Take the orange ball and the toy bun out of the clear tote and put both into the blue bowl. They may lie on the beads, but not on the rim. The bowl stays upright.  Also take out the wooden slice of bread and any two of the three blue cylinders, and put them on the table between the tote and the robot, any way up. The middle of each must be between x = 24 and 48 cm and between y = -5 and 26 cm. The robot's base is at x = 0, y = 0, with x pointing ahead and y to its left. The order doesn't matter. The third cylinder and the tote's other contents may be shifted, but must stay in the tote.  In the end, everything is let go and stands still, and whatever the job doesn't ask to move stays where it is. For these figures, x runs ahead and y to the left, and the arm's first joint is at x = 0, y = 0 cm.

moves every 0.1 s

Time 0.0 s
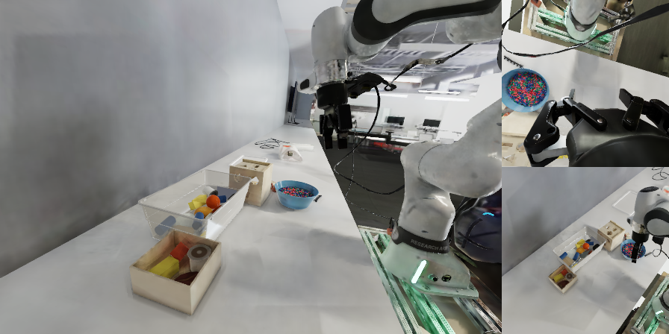C516 R560524383517596480498480402088e665452373

R486504504501504500475
R472509508502508501475
R460513512503511501478
R453515515504513500488
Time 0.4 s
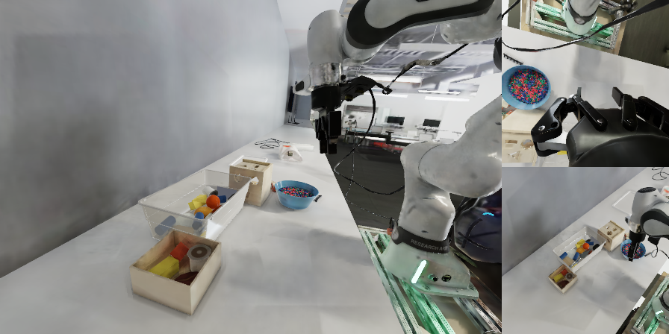C516 R554526384514597481493482402064e661450373

R449514516504514499500
R448512517504514499500
R446511517504515500500
R446511517504515500500
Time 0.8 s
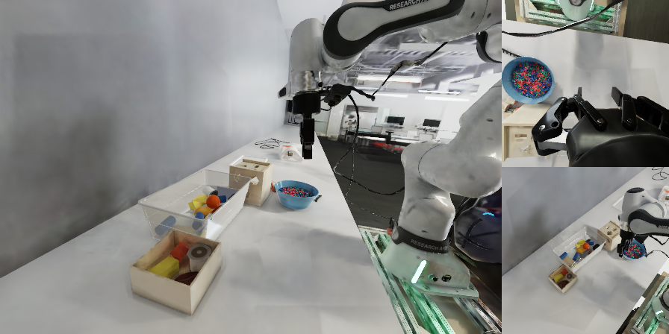C516 R541531388511598483480486403063e649446374

R447511517504515500500
R447511517504515500500
R446511517504515500500
R446512517504514500500
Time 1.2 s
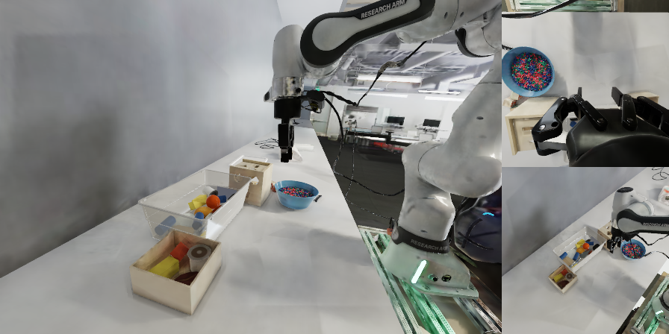C516 R528535392508599486467489406063e637444376

R446512517504514500500
R446512518504514500500
R446512519504515501500
R446512520505515501500
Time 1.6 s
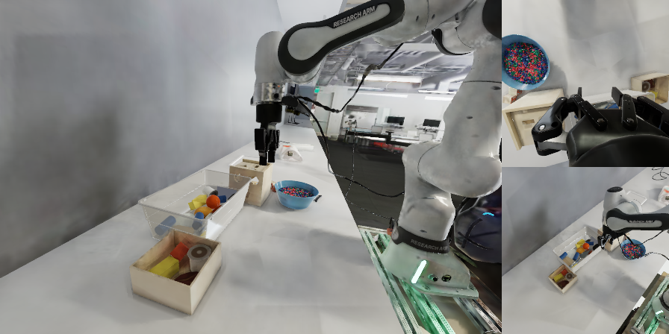C516 R514539395505599488455491411063e624443378

R446513521505514500500
R447513520505514500500
R446513520505514500500
R445513520506514500500
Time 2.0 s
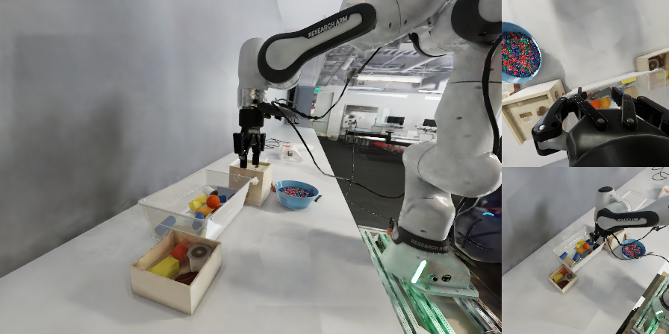C516 R501544399503600491443495418063e612445381

R445513520506514501500
R445514520505514501500
R446514519505514501500
R449514518505513501500
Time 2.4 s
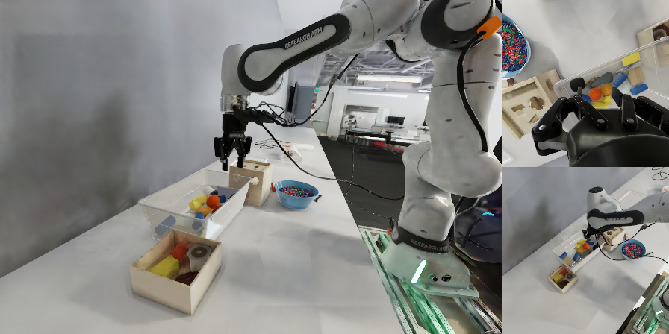C516 R487548404502600495433498426063e600448383

R459510515504510500500
R466512512503508500500
R472512510503506501500
R476512508502505501500
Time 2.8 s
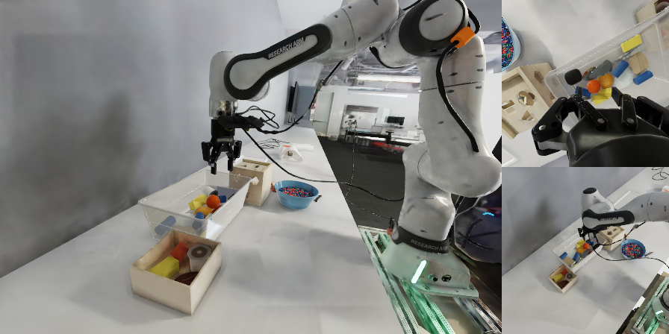C516 R479553406501600497428499431063e592452385

R479511507502504501500
R482509506502504501500
R483507506502503501500
R485505506502503501500
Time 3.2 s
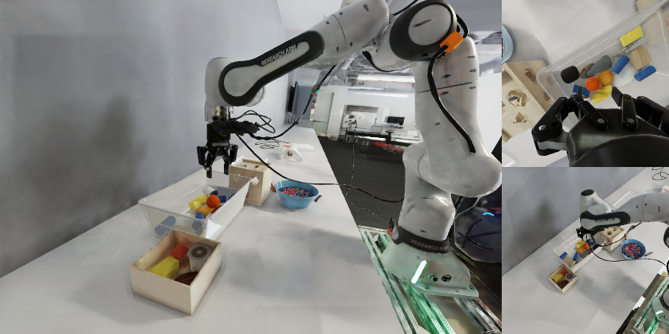C516 R476556407501600497426499433063e588454386

R485505505502503501500
R486505505503503501500
R487504505503502500500
R489503504
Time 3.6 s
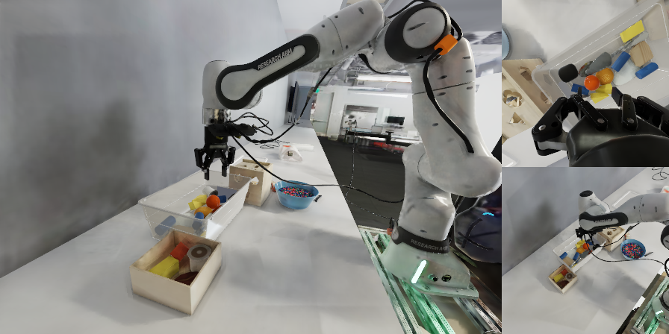C516 R474558408501600498425500434063e586456386

R490500504
R492499504
R493498504
R494498504
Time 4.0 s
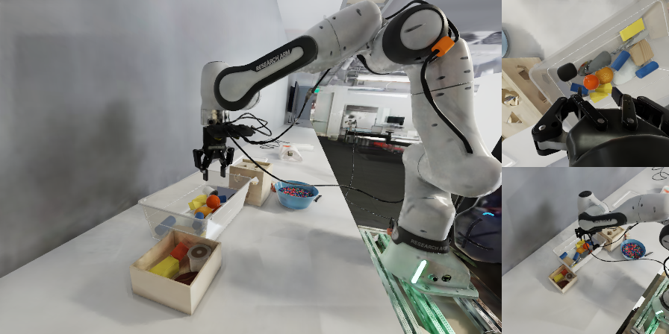C516 R473559408501600499425500434063e585456386

R494498503
R495498503
R497499501
hold
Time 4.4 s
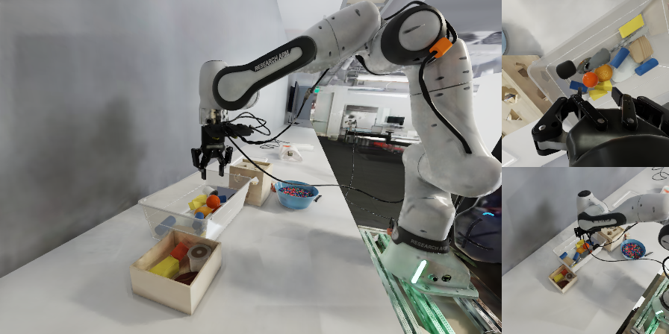C516 R472558409500600500424500434063e584457386

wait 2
R502499501
R502499500
R502499500
R502499499
R502499499
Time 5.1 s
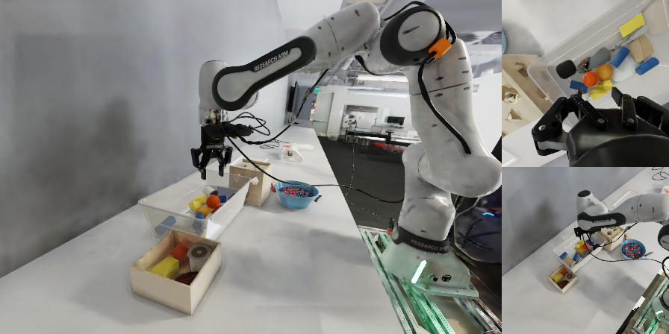C516 R471558409501600500424501435063e584457386

hold
hold
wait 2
R501512501499503501500
R501525502499505501500
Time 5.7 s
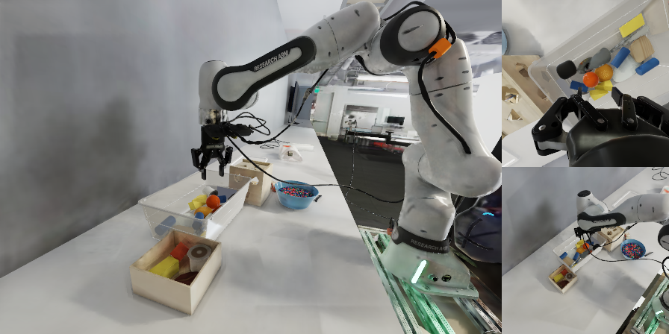C516 R472559409501600500424501435063e584457386

R502537503499507501500
R500546502499508501500
R499547501499508502500
R498542500499508502500
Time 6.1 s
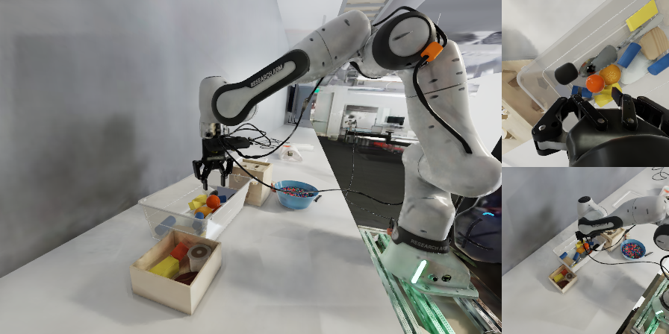C516 R473570410503600500420502440063e581459387

R497535499499507503500
R497523498499505503500
R497518497499503503500
R498515497499502503500
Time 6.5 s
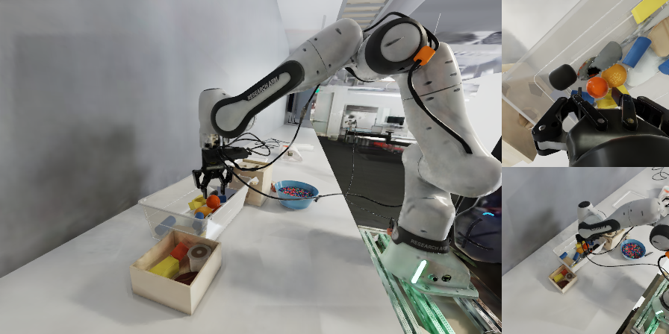C516 R473577411503600500418503443063e578462388

R498515497499502503500
R498515497499502503500
R498516497499502503500
R498516497499501503500
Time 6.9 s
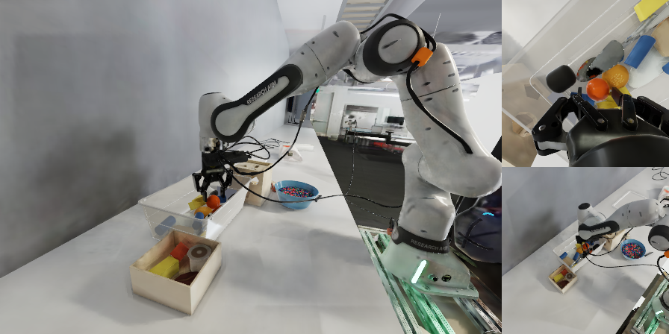C516 R473580411503600500417503444063e577462388

R498515498499501503500
R498513498499501503500
R498510498499501503500
R499507498499501503500
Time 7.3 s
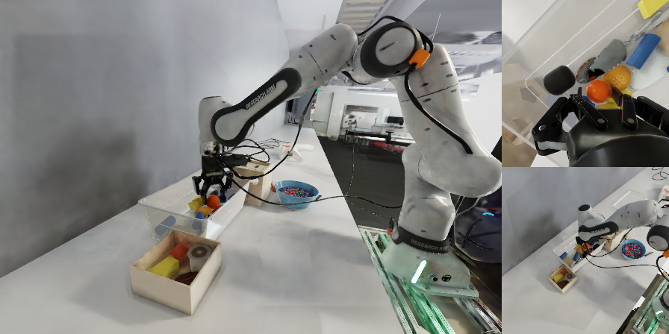C516 R473582411503600500417503444063e576463388

R499505498499501503500
R499505497499501503500
R500504497499501503500
R500503498
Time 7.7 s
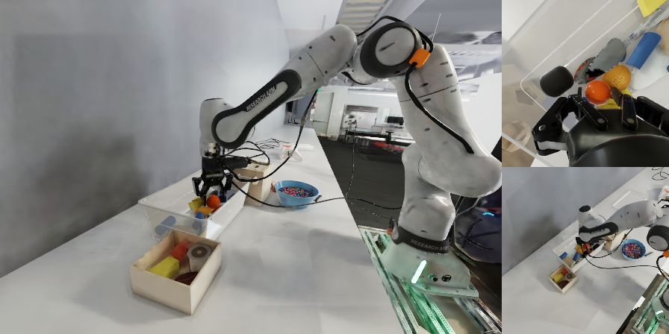C516 R472584410501600500417501444063e576463388

R501500499
R501498499
R501497499
R501497499
R501497500
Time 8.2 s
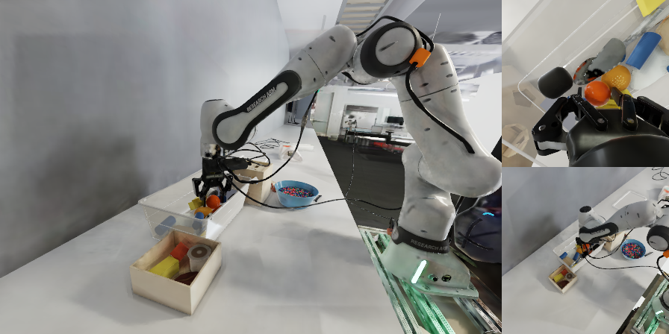C516 R472584410500600500417500445063e576463388

R502498500
R502498500
hold
hold
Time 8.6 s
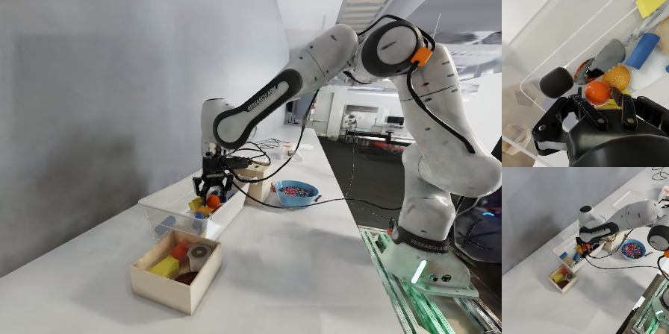C516 R472583410500600500417500445063e576463388

hold
hold
hold
R500501500500500500460
R500501500500500500460
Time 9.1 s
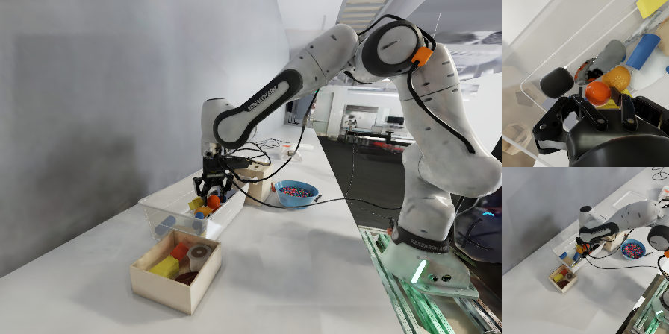C516 R472583410500600500417500445055e577463388

R500501500500500500460
R499500500500500500460
R499500500500500500460
R499500500500500500460
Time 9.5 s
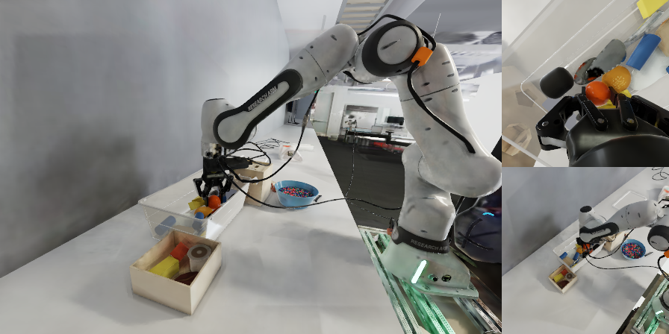C516 R473583410500600500417500445049e577462388

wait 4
R499478500
R499456501
R499435500
R501422500
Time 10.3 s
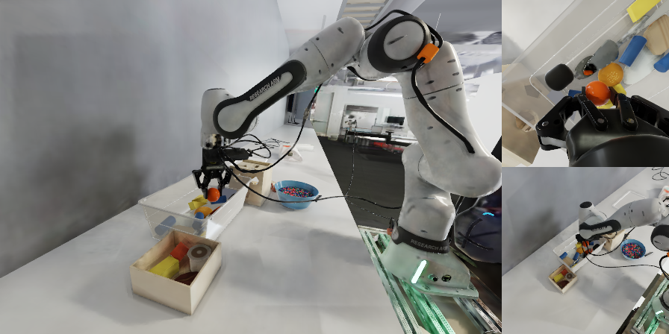C516 R471573410499600500417499445049e580460387

R503419500
R504421500
R504447500
R502471500
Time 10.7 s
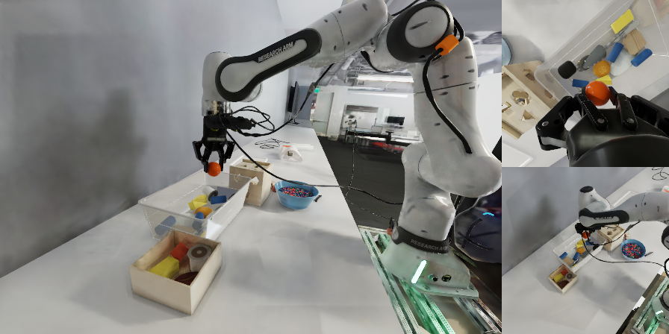C516 R472551410498600500417498444049e587455386

R502492500
R501502501500500497490
R500503501500500497490
R500503502
